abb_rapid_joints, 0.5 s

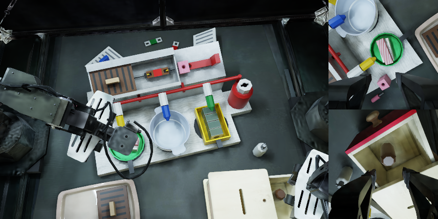R joints 46 -11 33 0 67 -103, -201 -271 129, 1 0 -100, -87 49 0, 36. L joints -17 -11 25 13 68 6, -40 160 174, 17 -18 -97, -87 44 -23, 38. Camera -283 18 805, 42 0 -91, -5 -100 -2
T_ROB_R: MoveAbsJ [46.3,-11.0,32.7,-0.4,67.2,-102.8], vmax, fine, tool0;
T_ROB_R: g_MoveTo 36.4;
T_ROB_L: MoveAbsJ [-16.5,-10.6,25.5,13.2,67.9,5.6], vmax, fine, tool0;
T_ROB_L: g_MoveTo 37.9;

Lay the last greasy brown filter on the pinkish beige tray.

T_ROB_R: g_MoveTo 35.8;
T_ROB_L: MoveAbsJ [-7.5,-9.5,18.8,21.7,76.0,-7.5], vmax, fine, tool0;
T_ROB_L: g_MoveTo 38.3;
